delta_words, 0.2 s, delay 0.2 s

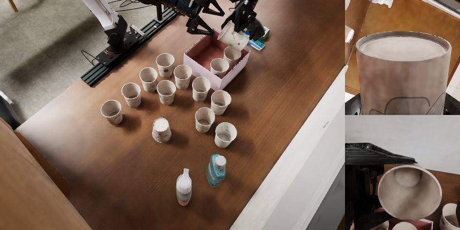R 143 594 643, 87 28 -41, -42 -1 -91, 92. L 194 619 617, -45 1 -89, 36 -91 -20, 66. Camera 871, 0 89 46, 100 0 0

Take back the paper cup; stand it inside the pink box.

R right 16 down 10 near 13 cw 2 tipleft 1 open 1 L left 1 down 1 away 1 tipaway 2 tipleft 2 close 6
